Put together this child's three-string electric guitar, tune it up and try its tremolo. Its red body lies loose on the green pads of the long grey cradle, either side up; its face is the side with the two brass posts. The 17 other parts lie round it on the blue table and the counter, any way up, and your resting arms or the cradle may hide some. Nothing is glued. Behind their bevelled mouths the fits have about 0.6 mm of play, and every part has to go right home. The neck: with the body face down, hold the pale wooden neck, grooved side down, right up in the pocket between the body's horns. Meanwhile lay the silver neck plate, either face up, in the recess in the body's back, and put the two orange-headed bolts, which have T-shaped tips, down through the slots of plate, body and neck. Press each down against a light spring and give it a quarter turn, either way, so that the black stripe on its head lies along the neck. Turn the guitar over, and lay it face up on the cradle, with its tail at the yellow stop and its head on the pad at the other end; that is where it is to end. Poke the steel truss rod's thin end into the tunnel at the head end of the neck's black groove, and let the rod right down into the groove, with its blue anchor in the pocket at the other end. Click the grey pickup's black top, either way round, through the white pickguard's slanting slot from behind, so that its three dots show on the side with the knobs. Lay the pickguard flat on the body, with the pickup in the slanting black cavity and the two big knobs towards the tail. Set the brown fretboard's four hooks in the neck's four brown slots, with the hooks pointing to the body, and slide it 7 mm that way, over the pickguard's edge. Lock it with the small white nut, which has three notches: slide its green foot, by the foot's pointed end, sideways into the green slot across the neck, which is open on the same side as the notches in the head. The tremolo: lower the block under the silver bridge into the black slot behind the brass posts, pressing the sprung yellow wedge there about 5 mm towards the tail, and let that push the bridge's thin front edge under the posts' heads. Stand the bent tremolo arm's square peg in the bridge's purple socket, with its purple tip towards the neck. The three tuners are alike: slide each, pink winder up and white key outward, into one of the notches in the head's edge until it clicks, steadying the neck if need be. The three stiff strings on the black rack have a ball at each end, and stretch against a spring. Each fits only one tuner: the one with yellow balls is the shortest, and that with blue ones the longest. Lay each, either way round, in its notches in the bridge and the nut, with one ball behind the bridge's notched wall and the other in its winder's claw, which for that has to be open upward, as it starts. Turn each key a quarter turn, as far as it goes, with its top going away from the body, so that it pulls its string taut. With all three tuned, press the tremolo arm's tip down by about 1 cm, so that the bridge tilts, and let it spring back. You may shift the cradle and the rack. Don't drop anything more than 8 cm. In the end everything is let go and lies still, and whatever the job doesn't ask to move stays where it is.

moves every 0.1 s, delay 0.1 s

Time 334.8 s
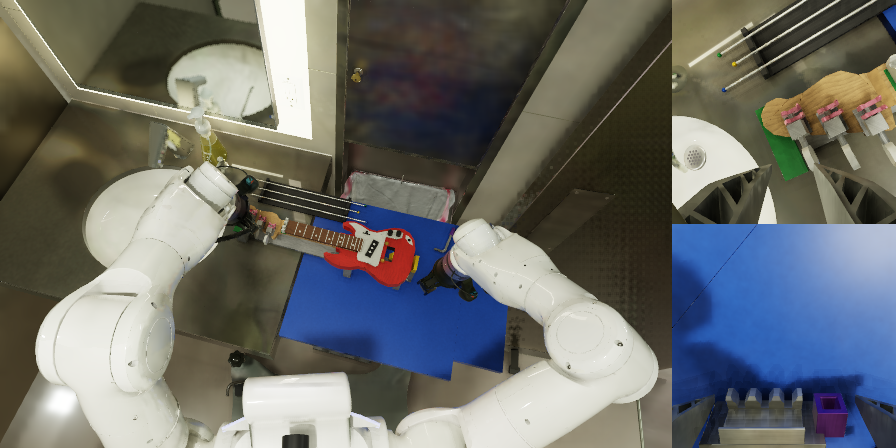C563 R572768341495599509412500452071e591644275 L447730372502593537573524436028e439622275

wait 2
R500500500506500503500
R500499500512500507500
R501500497514500508500
R500499498515500508500
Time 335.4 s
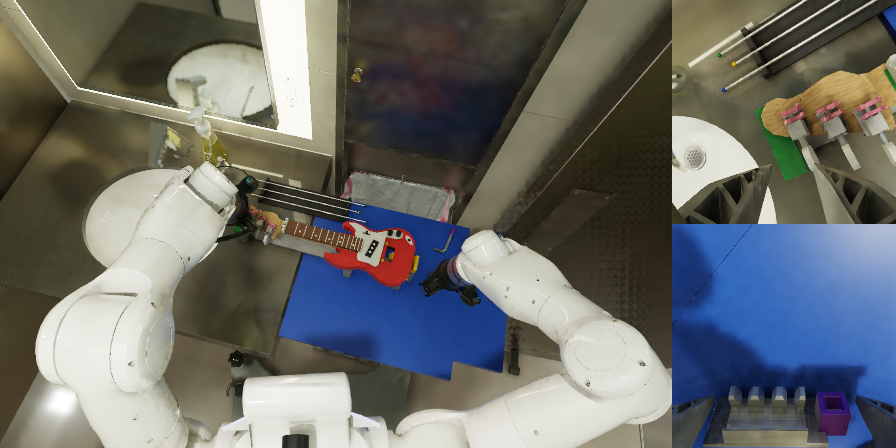C563 R573768341489597520413500451072e596646268 L447730372502593537573524436028e439622275

R499498498515500509500
R499498499514500509500
R499498498514500508500
R499499498514500508500
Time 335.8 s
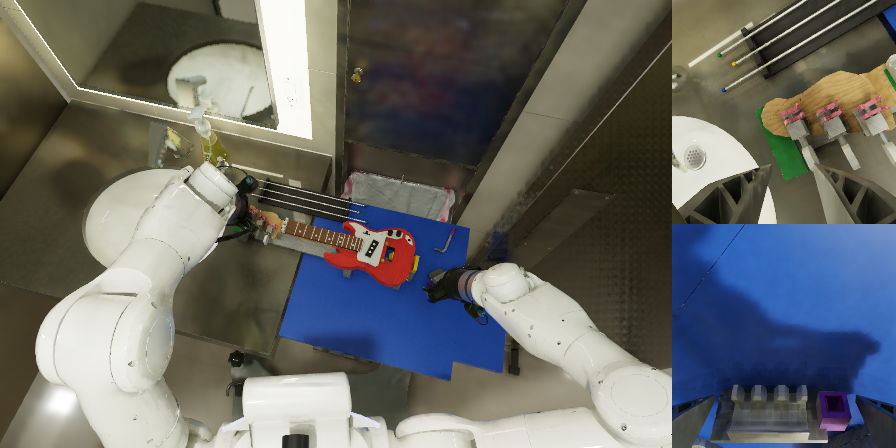C563 R573767342477589541413500451072e603650254 L447730372502593537573524436028e439622275

R499499497514501509500
R500499497514501509500
R500500497514500508500
R500501497514500508500
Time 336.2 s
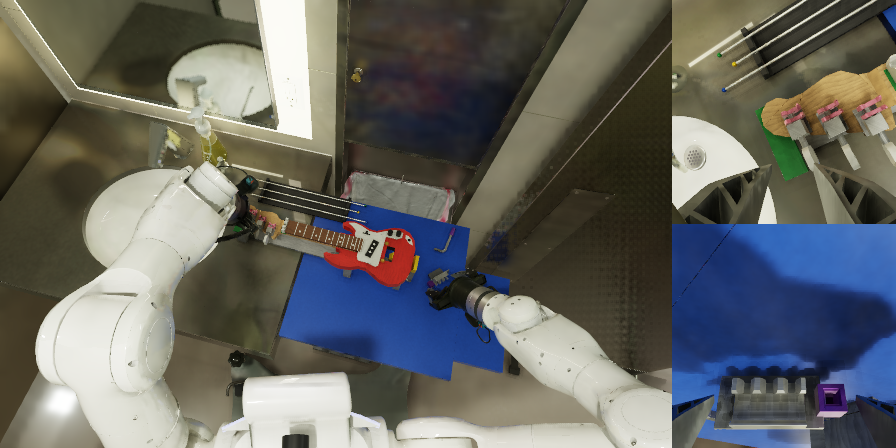C563 R573766341467574559413500451072e605652248 L447730372502593537573524436028e439622275

R501501498507500505500
R503502498
hold
hold
